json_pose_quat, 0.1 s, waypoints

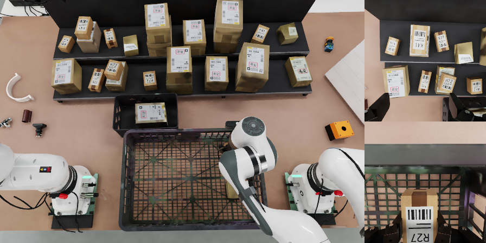R 118 -186 60, -1 0 -100, 1 -100 0, 49. L 586 495 460, 7 -4 -100, 5 -100 5, 89. Camera -90 32 1040, 34 0 -94, -1 -100 -1
{"right": {"position": [0.118, -0.186, 0.060], "rotation": [0.000, 1.000, 0.004, -0.003], "gripper": 0.049}, "left": {"position": [0.586, 0.495, 0.460], "rotation": [0.023, 0.999, 0.025, 0.035], "gripper": 0.089}}

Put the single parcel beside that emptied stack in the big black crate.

{"right": {"position": [0.121, -0.182, 0.048], "rotation": [0.002, 1.000, 0.003, 0.000], "gripper": 0.009}}
